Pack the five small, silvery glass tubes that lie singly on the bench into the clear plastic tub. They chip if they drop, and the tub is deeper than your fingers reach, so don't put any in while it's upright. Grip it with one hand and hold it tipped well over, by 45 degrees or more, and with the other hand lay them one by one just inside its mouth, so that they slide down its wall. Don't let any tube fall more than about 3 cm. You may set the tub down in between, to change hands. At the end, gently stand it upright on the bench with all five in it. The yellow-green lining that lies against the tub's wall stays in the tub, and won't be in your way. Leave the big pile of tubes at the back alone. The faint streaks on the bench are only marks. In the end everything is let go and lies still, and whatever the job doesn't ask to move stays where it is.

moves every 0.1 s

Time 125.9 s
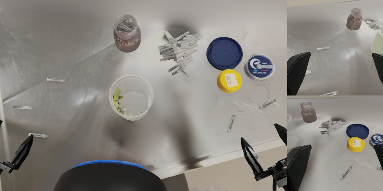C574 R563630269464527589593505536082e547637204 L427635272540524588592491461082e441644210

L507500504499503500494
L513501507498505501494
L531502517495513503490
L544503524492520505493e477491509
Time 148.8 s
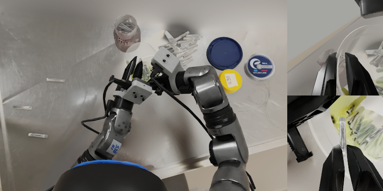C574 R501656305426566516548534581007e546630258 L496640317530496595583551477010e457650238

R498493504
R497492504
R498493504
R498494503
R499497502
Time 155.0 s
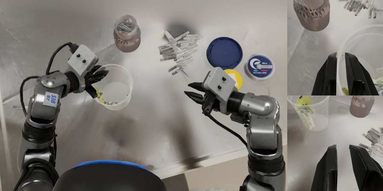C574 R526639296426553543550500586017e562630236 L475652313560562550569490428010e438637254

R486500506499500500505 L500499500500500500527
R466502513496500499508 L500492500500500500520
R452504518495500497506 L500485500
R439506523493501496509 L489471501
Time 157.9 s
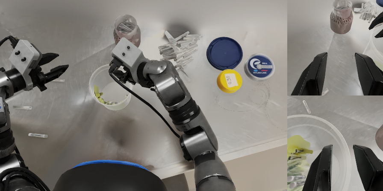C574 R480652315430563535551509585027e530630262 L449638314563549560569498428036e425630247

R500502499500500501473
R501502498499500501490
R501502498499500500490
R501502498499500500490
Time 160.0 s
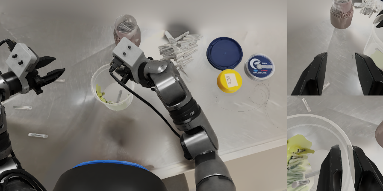C574 R481652314432565534552510585010e530630263 L447640312563552558569498428036e424630245

R497445501505500502490 L459524478491500509505
R496436500508502503490 L450529473490500511505
R498439499514505504490 L444532470490501512505
R499445500519508504490 L442532470490501512500
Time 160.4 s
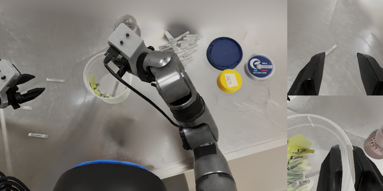C574 R480632314432560542555504583010e529624267 L428651302555568549568498427042e419626238

R498453500524510503490 L445532471490501512500
R500458502527512502490 L449532473490501511500
R501467501528512500490 L459529477492501510500
R501474500528512499490 L468527480492501508500e497492502
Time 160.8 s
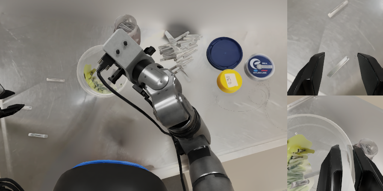C574 R481622314440545566566482572010e526628264 L412661294546579541568499426043e417623237

R500483499528511497490 L479520486495501506500e498493502
R498488498529511496490 L488515491497500503500
R497496497530511495490 L495510495
R495501495530510495490 L498504497
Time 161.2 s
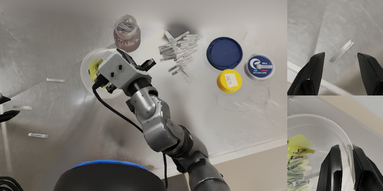C574 R483624313455528585574458553010e526636256 L408666291543582538567499426043e417622237

R495510495528508494490 L499503498
R494517495526507493490 L499502498
R493522494520504495490 L499502498
R492520494515501498490 L500503497
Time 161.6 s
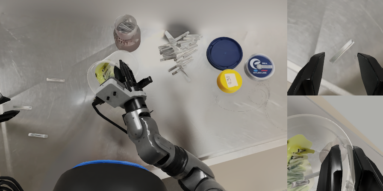C574 R484635311466512593573441534010e530643244 L408666291543582538567499426043e417622237

R493512496510499500490 L500502498
R494505497507499501490 Le498495499
R494497498505498502490 Le498494500
R495494499504499502490
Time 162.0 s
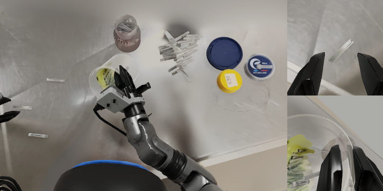C574 R483640310466508594573439532010e531644240 L408666291543582538567499426043e417621237

R495491499504499501490
R496492499503499501490
R495491499503498502490
R496491499503499502490
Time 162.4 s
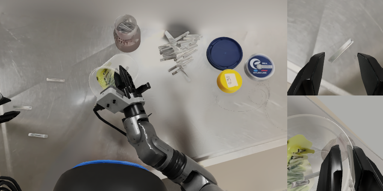C574 R483640310466507594573439531010e531644240 L408666291543582538567499426043e416621237

R496491499503499502490
R498493499
R498495500
R498497500
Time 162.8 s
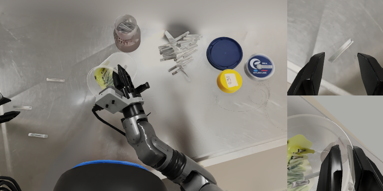C574 R482639310465505594573439531010e531644240 L408666291543582538567499426043e416621237

hold
hold
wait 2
L500505501
L501510503
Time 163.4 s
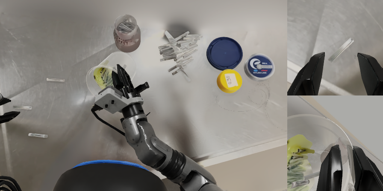C574 R482638310465504594573439530010e531644240 L408667291543582538568499426043e417621238

L502516505
L503521504
L502520502
L501518500
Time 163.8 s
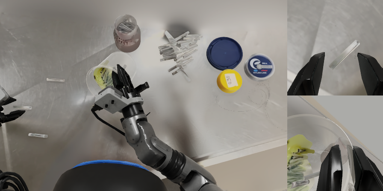C574 R482638310465505594573439530010e531644240 L408673293543582538568499427043e419623241

L501513500
L502509499
L502505500499501500460
L502504500499501500460
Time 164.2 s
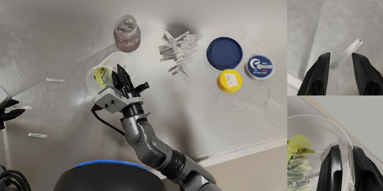C574 R482638310465505594573439530010e531644240 L408675293543582539568499426019e419624243

L502504499499500500472
L502504499499501500492
L502504499499500500494
L502504498498500500494
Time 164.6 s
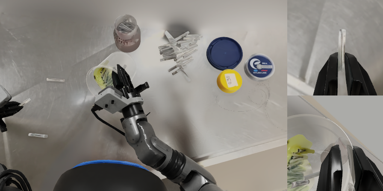C574 R482638310465505594573439530010e531644240 L408675293543582539568500426008e420624243

L502503498499501500494
L502503498
L502503498
L502503498
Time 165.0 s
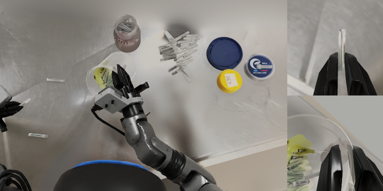C574 R482638310465505594573439530010e531644240 L408675293543582539567500426008e419624242

L502503498
L502503498
L502503498
L502503498
L502503498
L502503498
L502503498
L502503498
L502503498
L502503498
L503497498
L504490498
L515473498499501498494
L524457502501501497494
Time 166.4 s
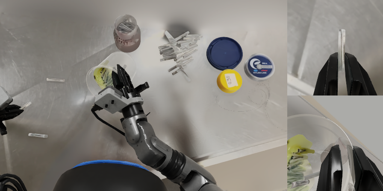C574 R482638310465505594573439530010e531644240 L409674290542584535567497426008e418624239

L542443509504504495494
L553439511505506492494
L561442509504507491494
L564447507503507492494
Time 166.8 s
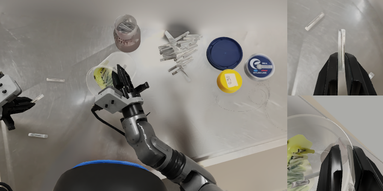C574 R482638310465505594573439530010e531644240 L428655291551580532561492422008e415617233

L566455505502507492494
L567462504501507493494
L564475503499507493494
L561486502498506494494
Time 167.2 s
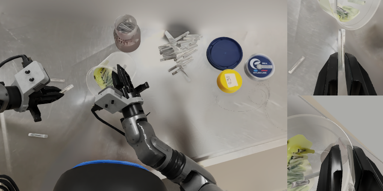C574 R482638310465505594573439530010e531644240 L449643294560574530554489417008e416616240

L554500503497504496494
L548508504498502499494
L537517506
L530520508
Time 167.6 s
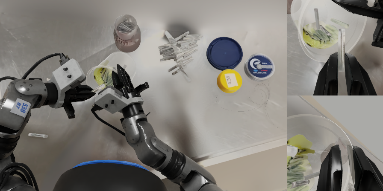C574 R482638310465505594573439530010e531644240 L470646295565573524550483415008e423623251

L522519510
L517516511
L512512511
L511507511503500500494
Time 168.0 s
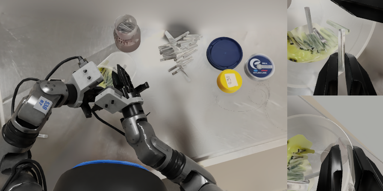C574 R482638310465505594573439530010e531644240 L476654297563574523550483415008e428628253

L508502509503500500494
L506499508504500500494
L503496506504500499494
L501494506504500499494
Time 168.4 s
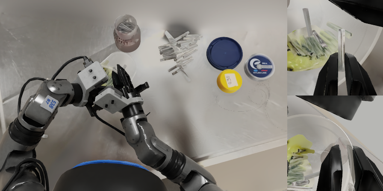C574 R482638310465505594573439530010e531644240 L478656298563574523550484415007e430630254

L500494505503500499494
L500494505
L500494505
L500494505
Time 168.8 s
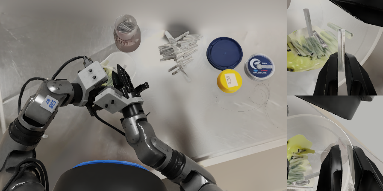C574 R482638310465505594573439530010e531644240 L478656298563574524550484415008e430630254

L500494504
L500495503
L500496502
L500498501
